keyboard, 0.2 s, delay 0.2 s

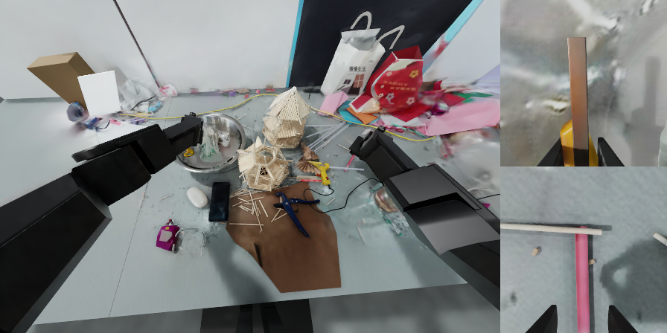R 471 587 389, 24 93 28, 76 1 -65, 31. L -291 582 453, -42 89 15, 91 41 9, 19. Base. Camera 650, -1 87 49, 100 1 0

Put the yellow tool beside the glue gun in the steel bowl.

R> x1 L> f6 w1 x7
